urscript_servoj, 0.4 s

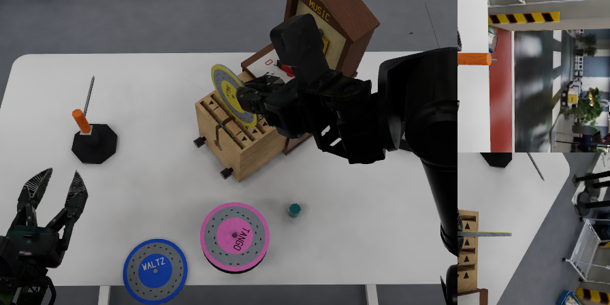R joints -45 -24 20 -115 -83 86 -36, 532 -27 288, 61 49 -62, 63 -77 1, 4. L joints 39 42 3 -126 33 -5 16, 432 300 170, 98 -10 -15, -10 -100 -1, 45. Camera 139 -4 858, 44 1 -90, 0 -100 -1
servoj([-0.7903, -0.4225, 0.3412, -2.0071, -1.4498, 1.5051, -0.6364]) # right
rq_move(244) # right
servoj([0.6774, 0.7335, 0.0537, -2.1945, 0.5804, -0.0895, 0.2786]) # left
rq_move(134) # left

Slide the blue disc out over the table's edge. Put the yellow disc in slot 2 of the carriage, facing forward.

servoj([-0.8103, -0.5207, 0.4655, -2.0139, -1.4513, 1.3626, -0.6080]) # right
rq_move(255) # right
rq_move(135) # left
